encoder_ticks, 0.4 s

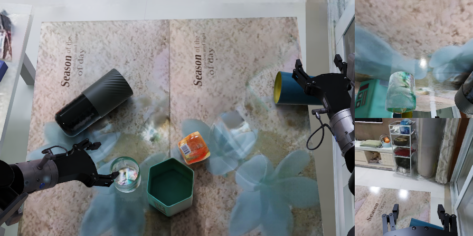R joints 10 9 3 -115 9 53 8, 567 -228 257, 94 14 -30, 15 -99 -2, 71. L joints -73 76 99 -106 118 -18 24, 419 198 110, 38 -61 -70, 84 54 -2, 70. Camera 121 43 1077, 38 0 -93, 0 -100 0
2164,2156,2085,738,2152,2646,2136,71,1221,2916,3176,838,3392,1848,2319,70

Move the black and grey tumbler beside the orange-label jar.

2164,2156,2085,738,2152,2646,2136,71,1198,2898,3170,920,3409,1812,2375,70
